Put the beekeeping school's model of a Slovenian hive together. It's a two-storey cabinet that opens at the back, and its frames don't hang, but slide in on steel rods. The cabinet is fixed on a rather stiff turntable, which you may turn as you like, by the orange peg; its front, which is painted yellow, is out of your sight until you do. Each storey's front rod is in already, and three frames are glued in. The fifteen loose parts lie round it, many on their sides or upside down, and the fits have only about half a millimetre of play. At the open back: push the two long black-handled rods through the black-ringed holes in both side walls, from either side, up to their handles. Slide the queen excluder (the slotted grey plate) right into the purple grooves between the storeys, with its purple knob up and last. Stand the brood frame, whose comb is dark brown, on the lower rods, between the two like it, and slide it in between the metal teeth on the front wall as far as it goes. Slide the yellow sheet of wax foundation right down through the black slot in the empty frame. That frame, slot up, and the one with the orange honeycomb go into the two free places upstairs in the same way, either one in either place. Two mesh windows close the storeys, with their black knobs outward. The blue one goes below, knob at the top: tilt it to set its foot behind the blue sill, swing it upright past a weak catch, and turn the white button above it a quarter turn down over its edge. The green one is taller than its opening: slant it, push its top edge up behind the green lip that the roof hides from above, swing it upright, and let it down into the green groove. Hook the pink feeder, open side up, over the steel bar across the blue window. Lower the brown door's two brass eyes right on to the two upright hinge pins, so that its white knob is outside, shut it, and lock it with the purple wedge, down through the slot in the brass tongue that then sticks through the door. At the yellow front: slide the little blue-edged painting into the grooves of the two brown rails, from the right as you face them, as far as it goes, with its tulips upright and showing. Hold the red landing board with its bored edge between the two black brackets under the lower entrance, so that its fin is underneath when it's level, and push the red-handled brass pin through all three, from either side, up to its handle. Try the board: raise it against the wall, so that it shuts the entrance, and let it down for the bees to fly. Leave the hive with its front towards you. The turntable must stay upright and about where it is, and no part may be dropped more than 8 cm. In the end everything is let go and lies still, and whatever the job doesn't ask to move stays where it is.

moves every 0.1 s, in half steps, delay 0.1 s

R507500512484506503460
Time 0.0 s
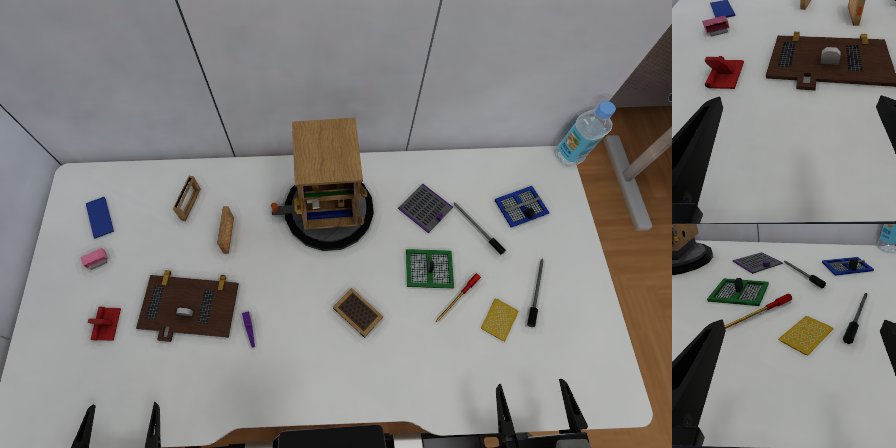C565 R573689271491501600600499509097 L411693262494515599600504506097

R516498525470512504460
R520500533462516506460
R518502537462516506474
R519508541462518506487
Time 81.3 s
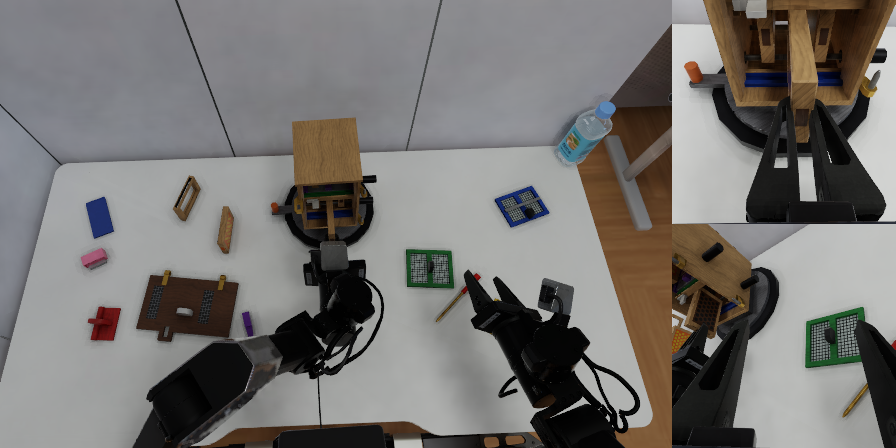C565 R555675311476532592582557502066 L494694337493524597600500507012

L499504512
L497510510504500500490
L498508506
L497506508504498500490
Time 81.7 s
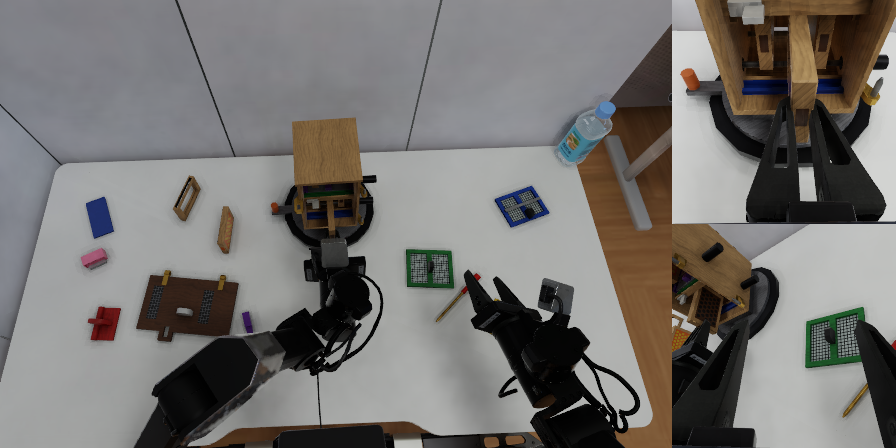C565 R555675311476532592582557502066 L494695339493521598600500507012

L497504510
L499504514
L499500516
L501498514
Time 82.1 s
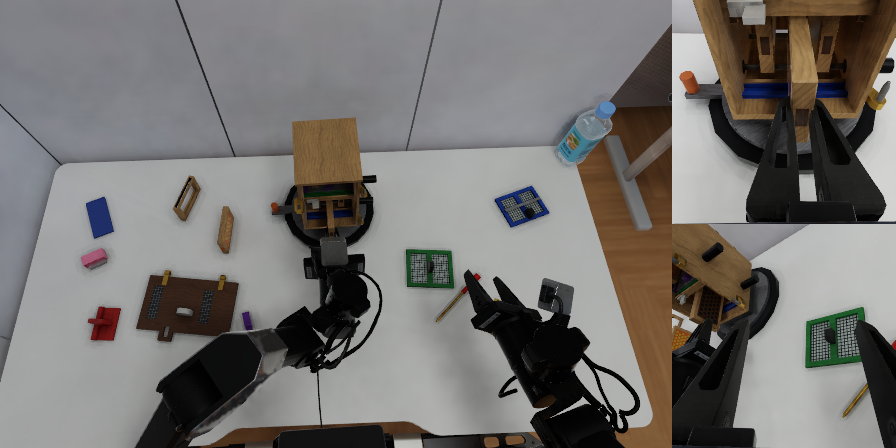C565 R555675311476532592582557502066 L494695341493520598600501507012

L499500514
L499500514
L499500512
L499500512
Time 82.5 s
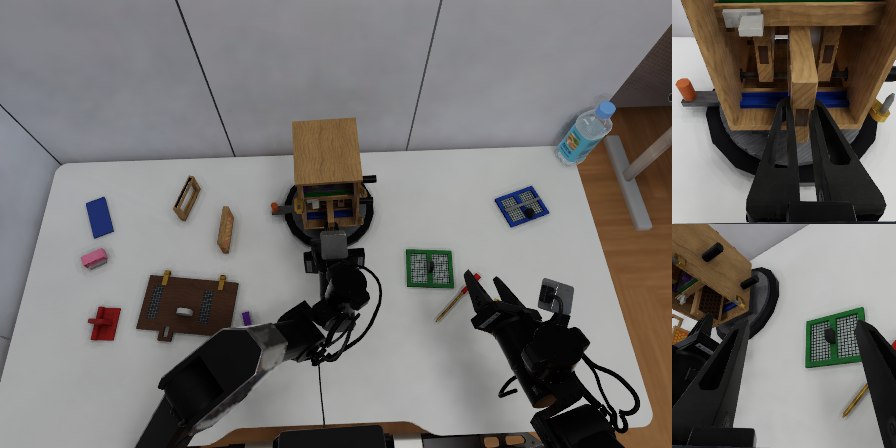C565 R555675311476532592582557502066 L493695344492520598600501508012

L499500514
L499500512
L499500514
L499500514
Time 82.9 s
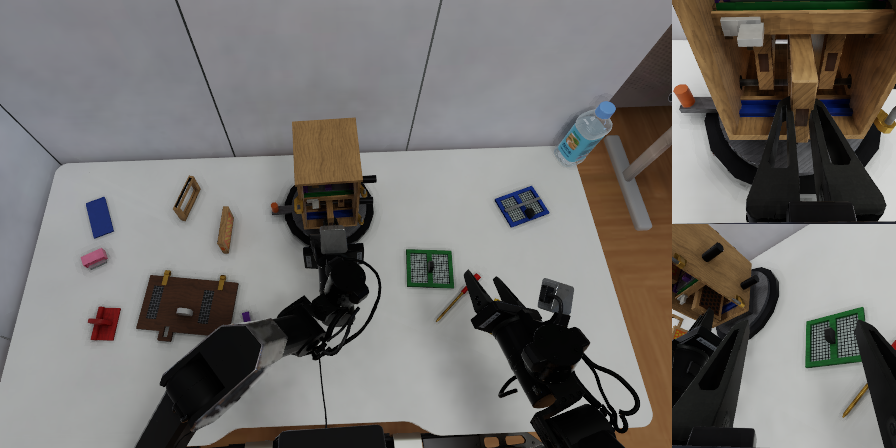C565 R555675311476532592582557502066 L493695346493520598600501508012

L499500512
L499500512
L501500514
L499500512
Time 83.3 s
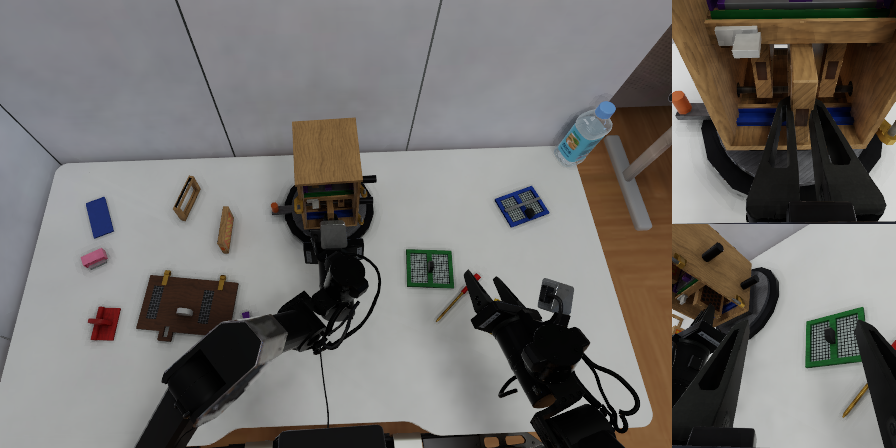C565 R555675311476532592582557502066 L493695348493520598600501508012

L497500512
L499500514
L499500512
L499500514
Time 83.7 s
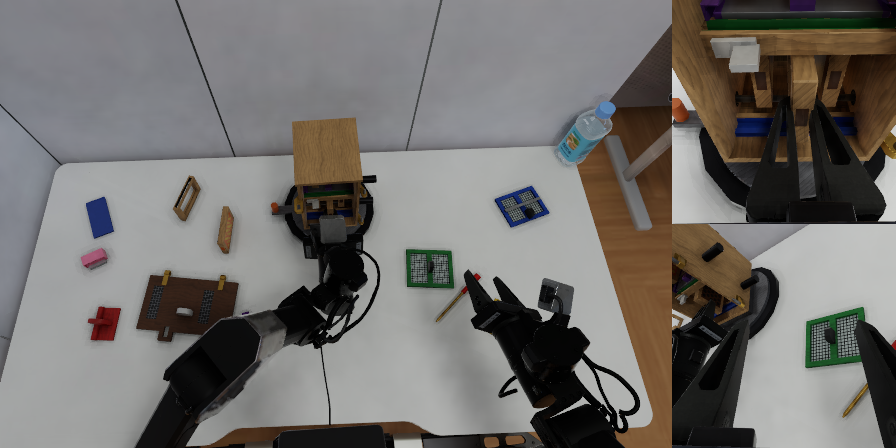C565 R555675311476532592582557502066 L493695351492520598600501508012

L499500514
L499500512
L499500512
L501500512
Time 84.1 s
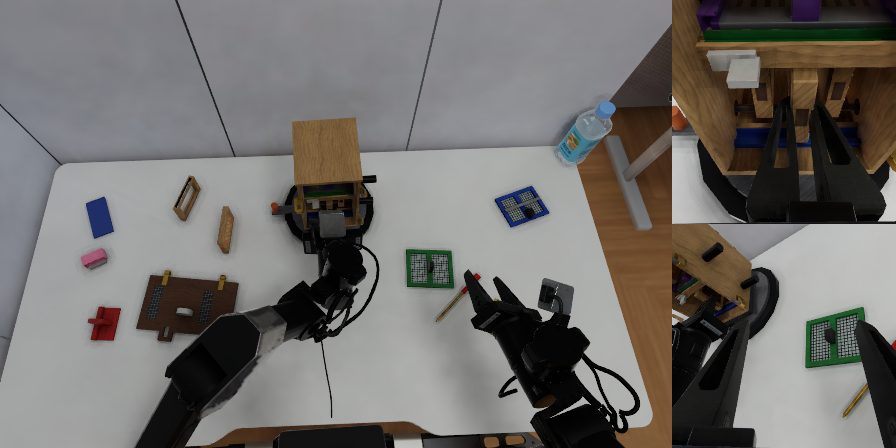C565 R555675311476532592582557502066 L493695353492520598600501508012

L499500514
L497502514
L497502514
L499502514
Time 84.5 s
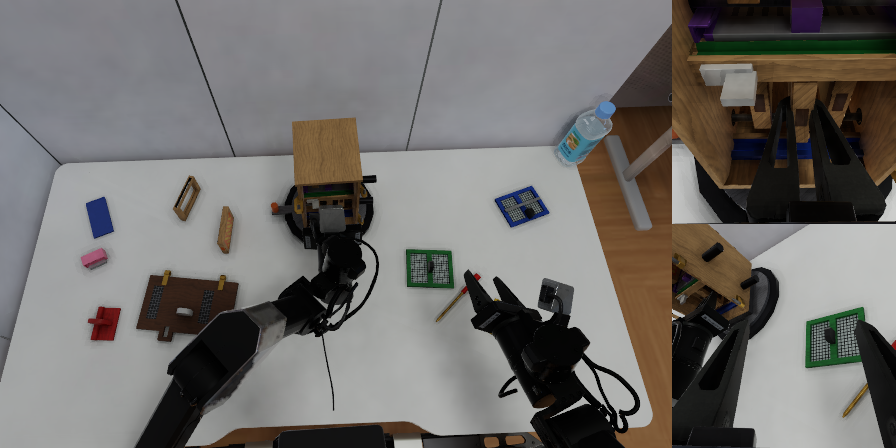C565 R555675311476532592582557502066 L493695356492520598600501508012

L499502512
L499502510
L499502510502500500490
L499500510
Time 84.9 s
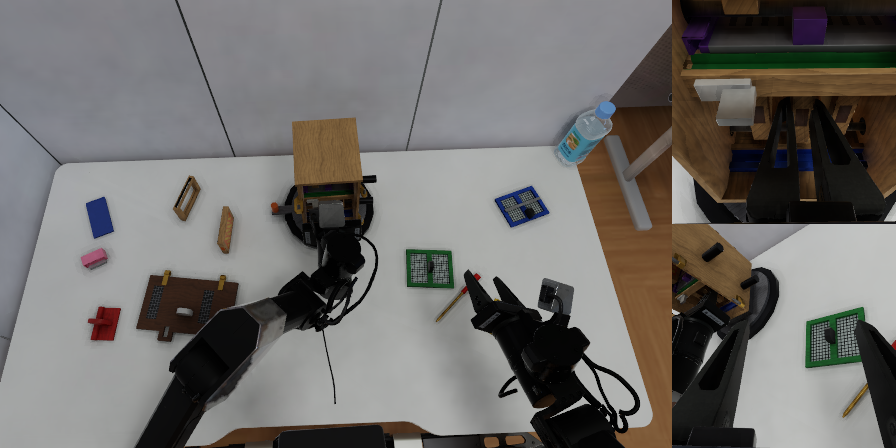C565 R555675311476532592582557502066 L492695358492519598600501508012

L500502506
hold
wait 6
L502502498500500500514
L506502494500500500507
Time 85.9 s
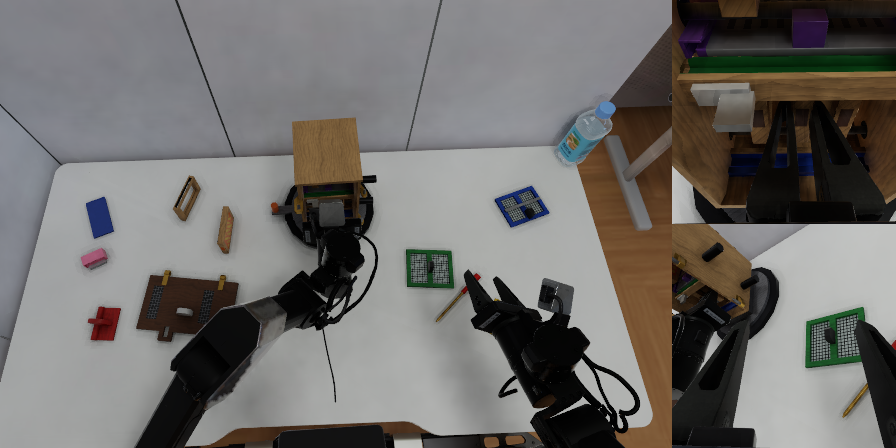C565 R555675311476532592582557502066 L492695358492519598600501508014

L507502492
L504502496
L502500500
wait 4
L504496476
L507490452
